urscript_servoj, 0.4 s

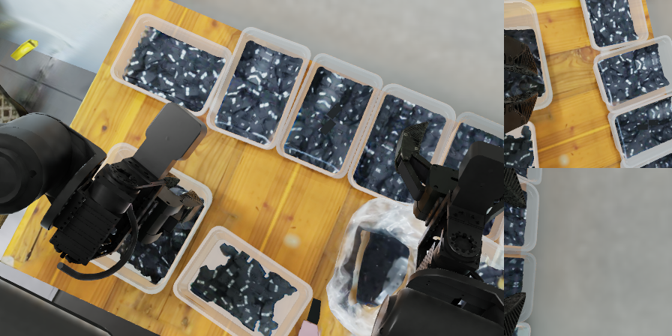R joints 9 -11 3 -100 -7 29 3, 501 -240 129, 83 10 -55, 14 -99 3, 95. L joints -8 37 -55 -121 88 39 75, 249 60 117, 33 -7 -94, -20 -98 1, 21. Camera 178 -88 960, 17 9 -98, 47 -88 0
servoj([0.1520, -0.1859, 0.0585, -1.7440, -0.1223, 0.5065, 0.0493]) # right
rq_move(0) # right
servoj([-0.1376, 0.6450, -0.9513, -2.1071, 1.5413, 0.6745, 1.3026]) # left
rq_move(198) # left

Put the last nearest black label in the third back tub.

servoj([-0.0317, 0.7553, -0.9371, -2.2044, 1.5541, 0.6311, 1.3084]) # left
rq_move(197) # left
